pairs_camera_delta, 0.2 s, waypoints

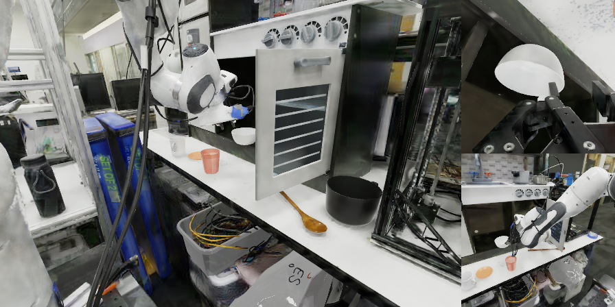R -12 -110 878, 23 45 86, -97 18 16, 40. Camera 384, -3 -94 -35

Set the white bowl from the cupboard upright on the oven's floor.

position x=+9 y=+9 z=+45 rotation rx=+1.3 ry=-3.2 rz=-5.1 grip=-1
